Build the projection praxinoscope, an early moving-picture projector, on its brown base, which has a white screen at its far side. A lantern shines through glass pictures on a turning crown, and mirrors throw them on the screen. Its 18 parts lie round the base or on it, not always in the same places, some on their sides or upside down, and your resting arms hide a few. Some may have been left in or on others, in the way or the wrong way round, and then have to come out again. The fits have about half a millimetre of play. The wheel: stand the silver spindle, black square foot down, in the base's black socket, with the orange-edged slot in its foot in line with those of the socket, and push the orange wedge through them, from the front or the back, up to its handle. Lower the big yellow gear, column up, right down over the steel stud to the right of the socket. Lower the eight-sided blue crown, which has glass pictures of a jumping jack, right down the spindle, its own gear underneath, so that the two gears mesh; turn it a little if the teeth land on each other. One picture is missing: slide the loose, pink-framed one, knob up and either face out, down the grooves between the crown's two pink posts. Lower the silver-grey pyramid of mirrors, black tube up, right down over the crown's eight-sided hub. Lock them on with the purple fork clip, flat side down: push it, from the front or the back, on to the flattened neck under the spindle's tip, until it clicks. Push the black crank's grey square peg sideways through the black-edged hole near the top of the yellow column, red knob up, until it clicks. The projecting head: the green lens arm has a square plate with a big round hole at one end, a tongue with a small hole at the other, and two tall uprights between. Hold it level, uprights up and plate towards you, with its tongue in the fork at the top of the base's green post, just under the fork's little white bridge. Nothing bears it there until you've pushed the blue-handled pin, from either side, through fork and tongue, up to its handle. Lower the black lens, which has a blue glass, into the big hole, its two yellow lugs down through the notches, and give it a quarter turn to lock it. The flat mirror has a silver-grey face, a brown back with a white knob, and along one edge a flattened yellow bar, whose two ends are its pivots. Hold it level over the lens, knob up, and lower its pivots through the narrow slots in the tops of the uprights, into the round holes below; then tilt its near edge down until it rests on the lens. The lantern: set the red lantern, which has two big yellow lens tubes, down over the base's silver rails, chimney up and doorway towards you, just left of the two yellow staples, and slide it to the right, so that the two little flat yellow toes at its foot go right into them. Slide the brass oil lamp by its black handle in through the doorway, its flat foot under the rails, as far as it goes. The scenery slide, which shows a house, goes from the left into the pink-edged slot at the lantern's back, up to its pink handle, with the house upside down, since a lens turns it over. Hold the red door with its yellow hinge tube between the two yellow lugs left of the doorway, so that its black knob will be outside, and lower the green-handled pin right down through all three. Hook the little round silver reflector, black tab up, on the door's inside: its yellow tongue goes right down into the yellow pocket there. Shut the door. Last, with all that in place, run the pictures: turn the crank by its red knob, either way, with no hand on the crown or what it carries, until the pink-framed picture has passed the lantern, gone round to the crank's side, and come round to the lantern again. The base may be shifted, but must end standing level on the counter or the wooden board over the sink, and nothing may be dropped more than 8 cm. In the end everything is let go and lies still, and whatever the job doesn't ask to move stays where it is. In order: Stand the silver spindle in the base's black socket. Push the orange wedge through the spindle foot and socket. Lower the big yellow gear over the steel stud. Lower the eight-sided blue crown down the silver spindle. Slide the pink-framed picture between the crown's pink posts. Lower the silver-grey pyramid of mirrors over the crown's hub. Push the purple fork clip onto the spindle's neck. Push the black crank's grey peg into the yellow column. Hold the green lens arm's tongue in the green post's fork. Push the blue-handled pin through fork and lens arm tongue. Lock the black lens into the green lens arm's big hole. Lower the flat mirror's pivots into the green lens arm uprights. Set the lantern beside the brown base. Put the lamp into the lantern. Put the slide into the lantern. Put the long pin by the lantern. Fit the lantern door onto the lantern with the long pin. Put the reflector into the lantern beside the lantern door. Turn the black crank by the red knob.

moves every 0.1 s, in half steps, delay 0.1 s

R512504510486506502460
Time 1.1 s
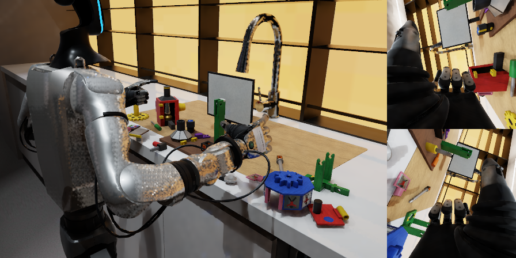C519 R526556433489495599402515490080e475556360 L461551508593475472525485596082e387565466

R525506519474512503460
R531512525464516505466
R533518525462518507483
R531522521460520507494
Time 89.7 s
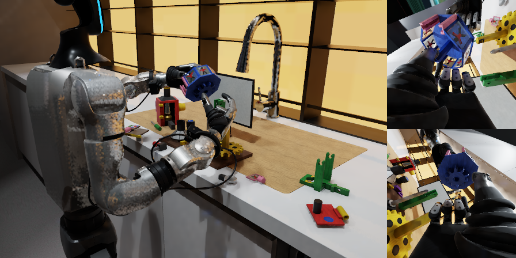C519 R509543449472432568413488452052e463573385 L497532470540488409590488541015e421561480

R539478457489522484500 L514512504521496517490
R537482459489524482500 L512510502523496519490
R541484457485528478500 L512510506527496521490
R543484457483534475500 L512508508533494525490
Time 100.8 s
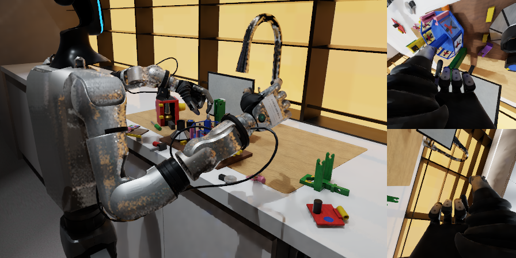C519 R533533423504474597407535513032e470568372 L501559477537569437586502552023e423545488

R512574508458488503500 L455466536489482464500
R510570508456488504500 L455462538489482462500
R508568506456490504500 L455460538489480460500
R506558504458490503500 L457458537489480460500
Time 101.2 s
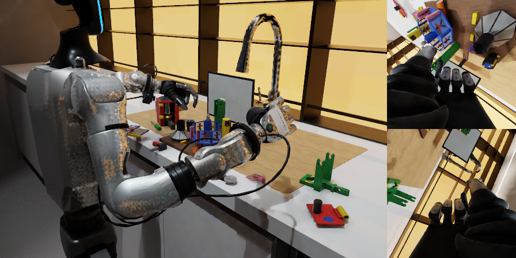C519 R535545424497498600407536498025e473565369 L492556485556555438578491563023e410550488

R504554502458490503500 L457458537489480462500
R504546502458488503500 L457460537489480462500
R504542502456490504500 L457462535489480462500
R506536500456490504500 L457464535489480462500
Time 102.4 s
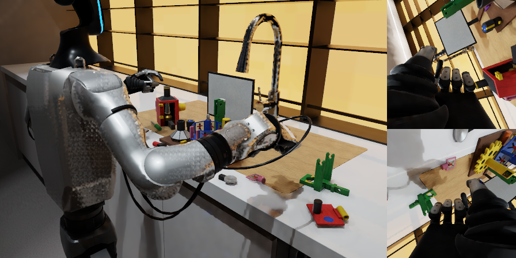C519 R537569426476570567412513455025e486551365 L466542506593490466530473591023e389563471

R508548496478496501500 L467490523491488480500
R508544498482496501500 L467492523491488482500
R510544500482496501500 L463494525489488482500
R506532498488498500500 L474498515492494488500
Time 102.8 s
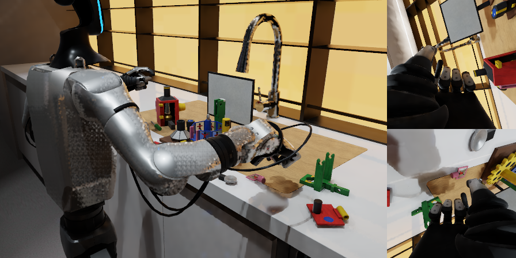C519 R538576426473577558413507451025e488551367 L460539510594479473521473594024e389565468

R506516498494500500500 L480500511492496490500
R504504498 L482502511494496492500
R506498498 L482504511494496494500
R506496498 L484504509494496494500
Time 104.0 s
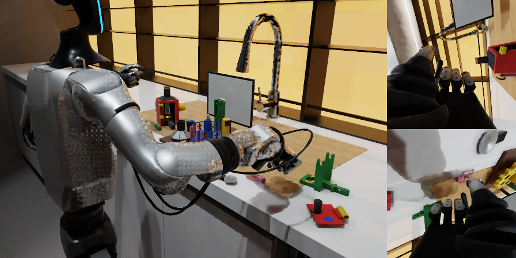C519 R538580426473579555413505450025e489551368 L453537516592466482510476597024e388566466

L500510496
L502508496
L502506496
hold
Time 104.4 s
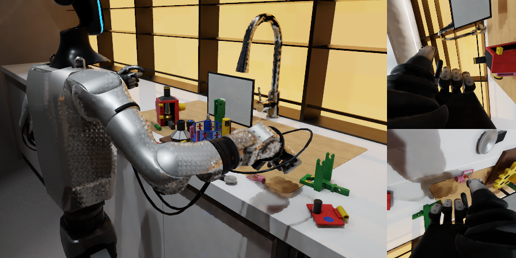C519 R538580426473579555413505450025e489551368 L453538516592466482510478597024e387566466

hold
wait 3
R500514500
R500528500
R500528498
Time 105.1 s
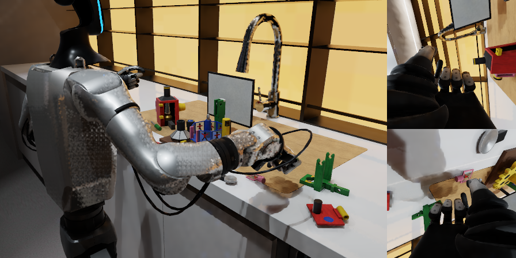C519 R538580426473579555413505450025e489551369 L453538516592466482511478597024e387566466

R498528498
R498524500
R498522500
R498520500
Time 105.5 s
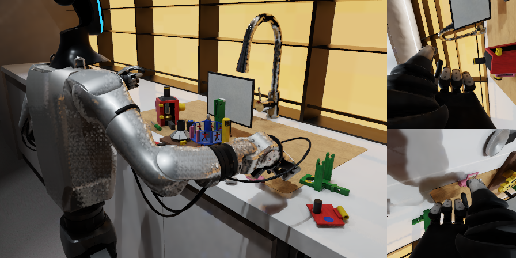C519 R538584426473579555413505451025e488553369 L453538516592466482511478597024e387566466

R498518502
R498516502
R498516502
R498514504
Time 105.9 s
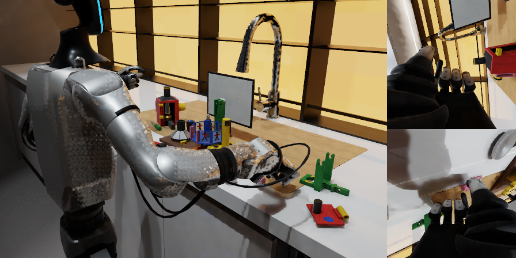C519 R538587426473579555413505451025e488553370 L453538516592466482511478597024e387566466

R498512504
R498508504
R498504502
hold
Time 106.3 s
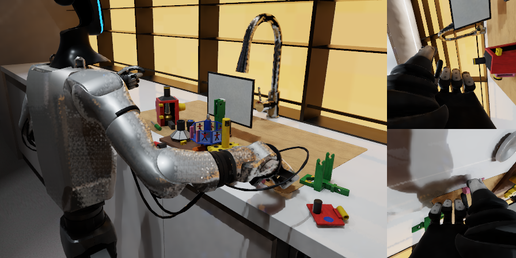C519 R538589426473579555413505451025e488554370 L453538516592466482511478597024e387566466

R498502502500500500475
R498502502500500500475
R498502502500500500491
R498502502498500500491
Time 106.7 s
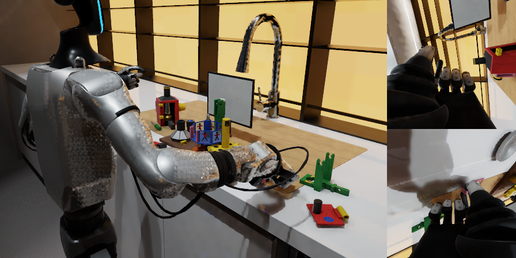C519 R538589426474579555413505451012e488554370 L453538516592466482511478597024e387566466

R498502502498500500491
hold
hold
hold
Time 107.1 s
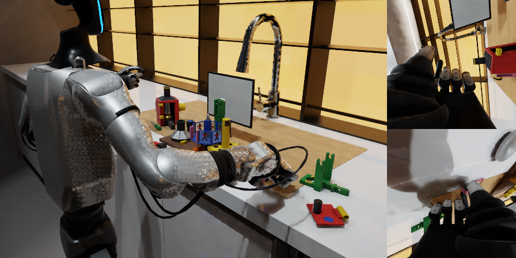C519 R538589427474579555413505451012e488554370 L453538516592466482511478597024e387566466

hold
R500478498
R500456498
R490438508500492490491
R483428517501486480491
R473428523497478472491
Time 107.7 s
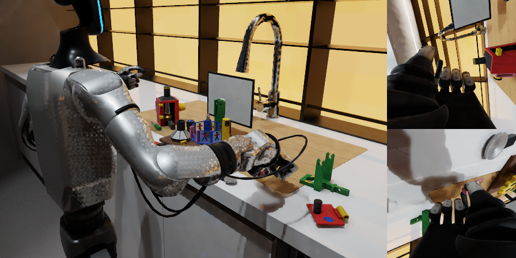C519 R537583427474582552415506448012e488552369 L453538516592466482511478597024e387566466

R469428525495474468491
R467434527495474466491
R465440527495474466491
R465448529493474464491
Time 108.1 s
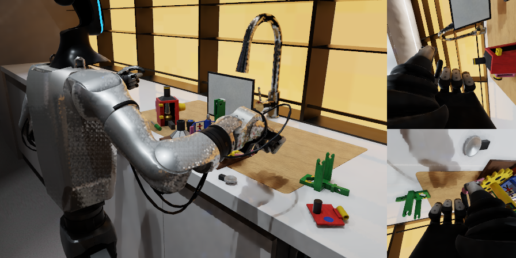C519 R531572432481587545427518435012e489548366 L453538516592466482511478597024e387566466

R465452529493474464491
R463456531493472464491
R463462531493472466491
R463466531493472464491
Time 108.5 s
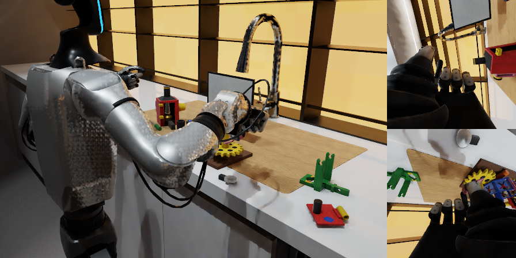C519 R524564437493592539444528422012e490546366 L453538516592466482511478597024e387566466

R465468529493472464491
R465472529491472464491
R465474529491474466491
R467478529491474466491
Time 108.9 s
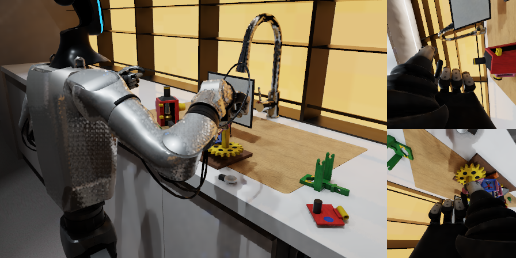C519 R518559443505594534465534413012e492544367 L453538516592466482511478597024e387566466

R469480529491474466491
R471482529491472466491
R471484527491472466491
R473488527491474466491
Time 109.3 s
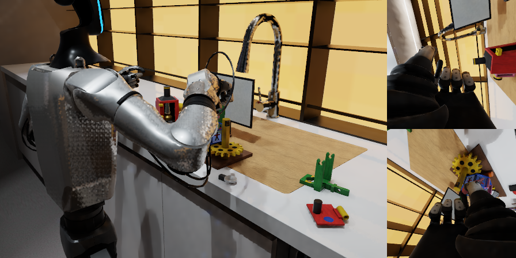C519 R512555449519593531488534407012e495542371 L453538516592466482511478597024e387566466

R473488527491474466491
R475490529493474466491
R477490527491472466491
R479494527491472466491
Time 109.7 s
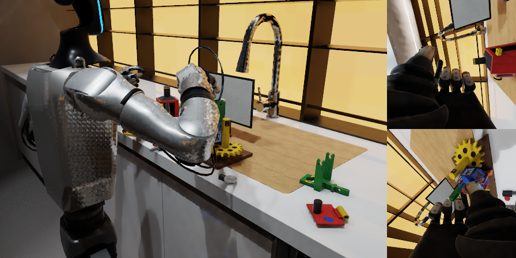C519 R506552454533589531511529405012e498540375 L453538516592466482511478597024e387566466

R481494527491472468491
R483500527491474468491
R485500527491474468491
R487504526493476468491
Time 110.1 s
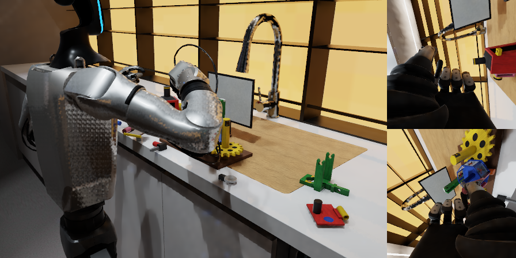C519 R502551459545583533533519408012e500538381 L453538516592466482511478597024e387566466

R493506524493478472491
R497506518495484478491
R499506516495486482491
R498506514497488484491
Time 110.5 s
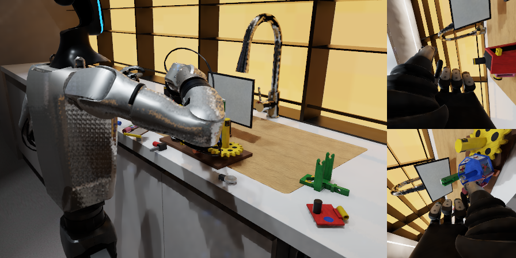C519 R500553462553577536548509412012e501537385 L453538516592466482511478597024e387566466

R497506516498488486491
R498504514498488486491
R498502514500490488491
R502500508500496492491
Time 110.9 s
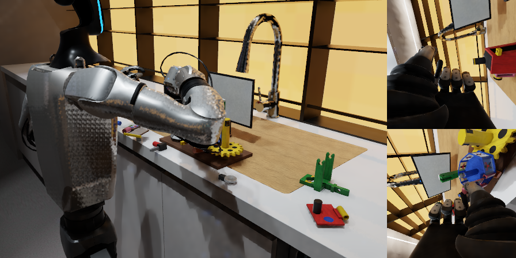C519 R498554464556573538555502416012e502537387 L453538516592466482511478597024e387566466

R502496506
R504492506
R504492504
R504494504
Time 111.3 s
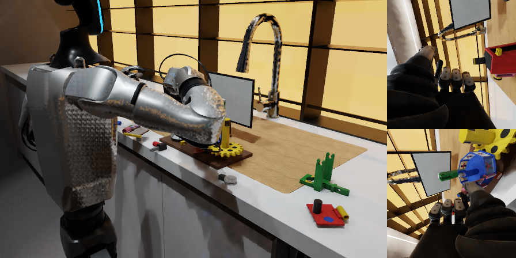C519 R498555465557572539556500417012e502537387 L453538516592466482511478597024e387566466

R504494504
R504494504
R504494502
R502494502
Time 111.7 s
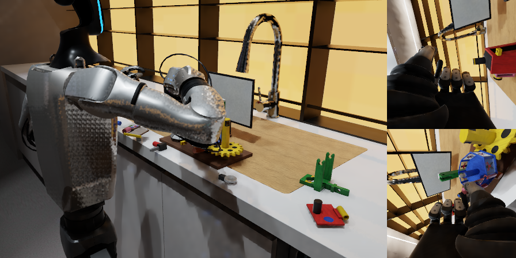C519 R498555465558572539556500417012e502537388 L453538516592466482511478597024e387566466

R500496502
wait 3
R500504500500500502491
R500508500498500504491
R500510500
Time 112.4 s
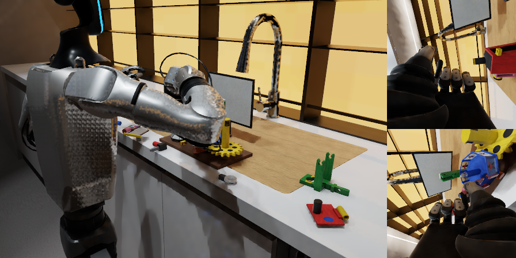C519 R499554465558572539556501417012e502537388 L453538516592466482511478597024e387566466

R500510500
R498510498
R498510498
R498512498
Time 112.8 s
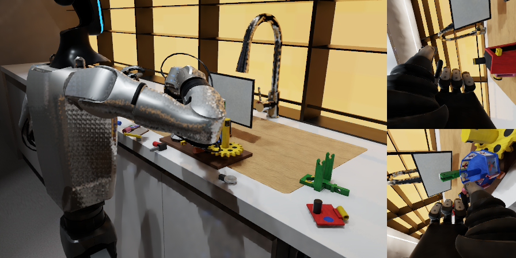C519 R499555466557572539555501417012e502538388 L453538516592466482511478597024e387566466

R498512498
R498512498
R498512498
R498512498
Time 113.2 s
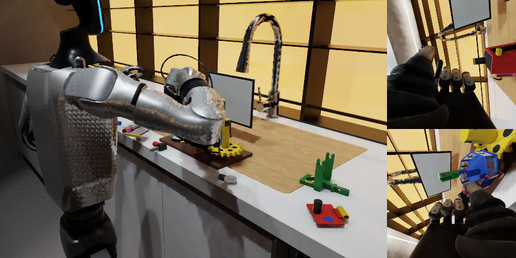C519 R499555466557572539556501417012e502538388 L453538516592466482511478597024e387566466

R498514498
R498516498
R498518498
R498522498
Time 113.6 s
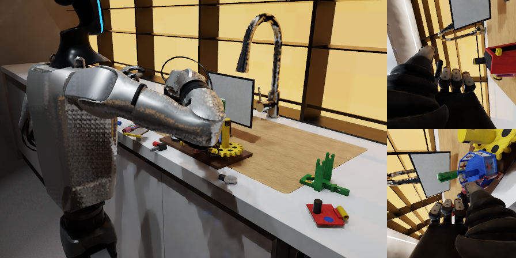C519 R499556466557572540556502417012e502539388 L453538516592466482511478597024e387566466

R500500500500500500491
R500500500500500500491
hold
R498504498
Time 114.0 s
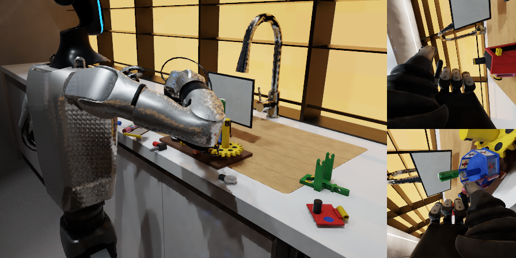C519 R499556466557571541556502417012e501539388 L453538516592466482511478597024e387566466

R498498498
R498492498
R498494498
R500496498
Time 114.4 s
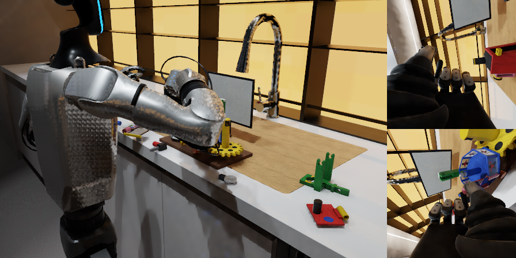C519 R499555466557572541556502417012e502539388 L453538516592466482511478597024e387566466

hold
hold
R500500498496508502491
R500502498492516502491
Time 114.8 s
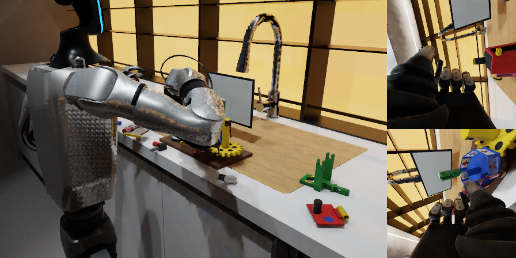C519 R499555466557572539555502417012e502538389 L453538516592466482511478597024e387566466

R496502498492520504491
R494506498490520504491
R494506498492512504491
R494504498496506502491
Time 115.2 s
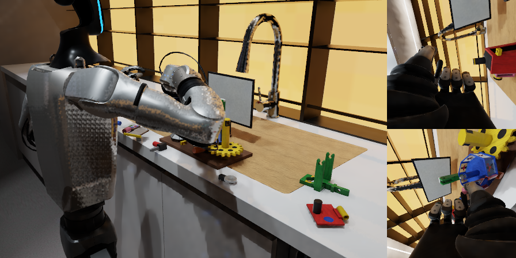C519 R499555466560574530546499411012e502539391 L453538516592466482511478597024e387566466

R498504498
R496504500
R496504500
R496504500
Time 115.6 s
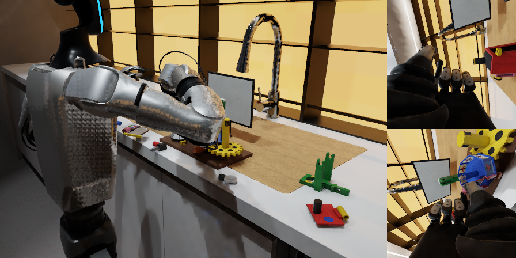C519 R499555466560574528544498410012e502539392 L453538516592466482511478597024e387566466

R496502500
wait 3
R500500502
hold
hold
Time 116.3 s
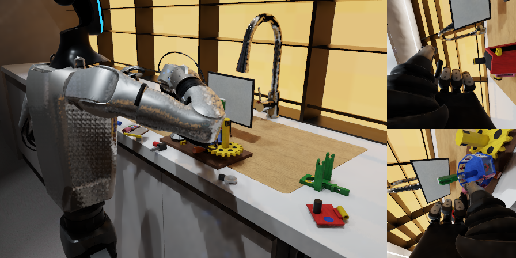C519 R498555466560575528545498410012e502539392 L453538516592466482511478597024e387566466

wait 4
R500500502
R500502502
R500504500
R500504500
R502506500
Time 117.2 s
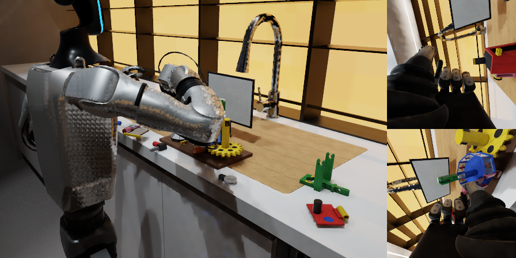C519 R498555466560575528545498411012e502539393 L453538516592466482511478597024e387566466

R502506500
R502506498
R502506498
R502508498
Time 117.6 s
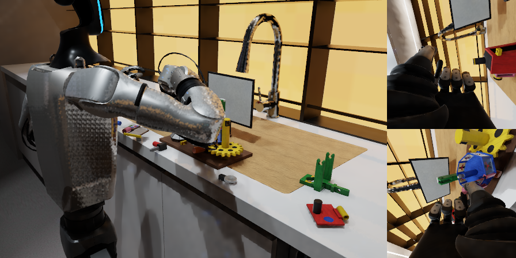C519 R498556466560575529545498411012e502539393 L453538516592466482511478597024e387566466

R502508500
R502510500
R502512500
R502514498
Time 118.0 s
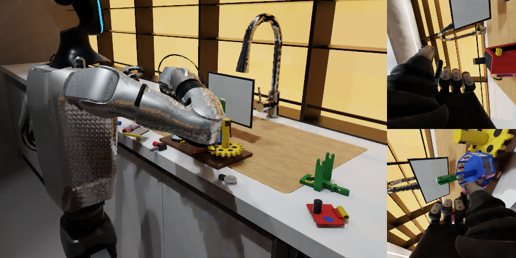C519 R498557466560575529545498411012e502540392 L453538516592466482511478597024e387566466

R502516498
R502518500
R500516500
R502518500
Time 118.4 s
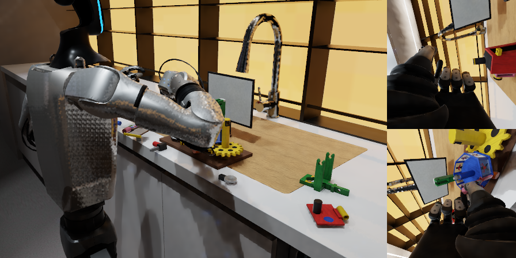C519 R498559466560575528545498411012e501541392 L453538516592466482511478597024e387566466

R502518498
R502518498
R502516500
R500518500
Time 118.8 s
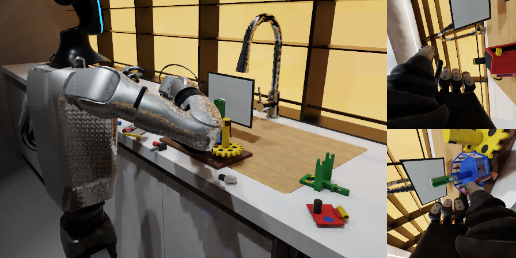C519 R498562466560575529545498411012e501543391 L453538516592466482511478597024e387566466

R502518500
R502518498
R502518498
R500512498
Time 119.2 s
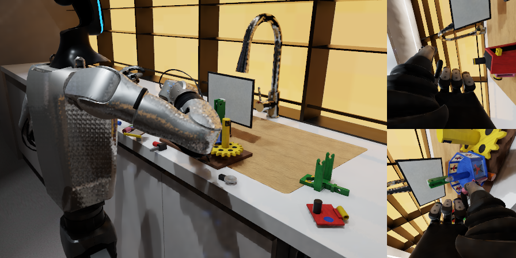C519 R498565466560575529545498411012e500544391 L453538516592466482511478597024e387566466

R500508498
R500500500
hold
hold
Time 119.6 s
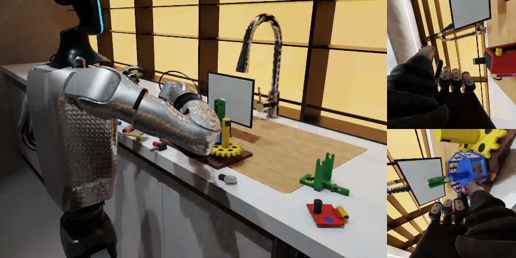C519 R498565467560574529545499411012e500544391 L453538516592466482511478597024e387566466

hold
hold
R500502498500500500515
R500502500500498500515
R500500500500498500508
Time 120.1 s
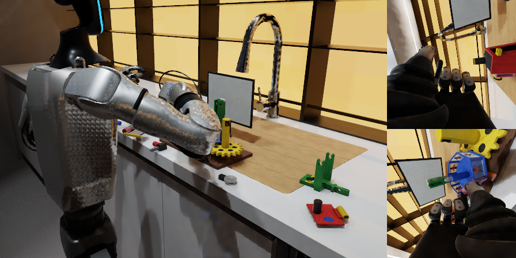C519 R498565467560575529545498410015e500544391 L453538516592466482511478597024e387566466

hold
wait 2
R496496498
R494492496
R488486494
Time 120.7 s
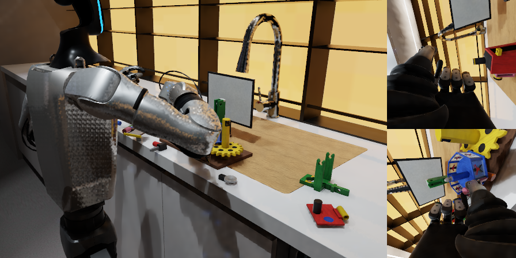C519 R498565466560575529545498411019e500544391 L453538516592466482511478597024e387566466

R484480493
R476470491
R472464491
R480474495
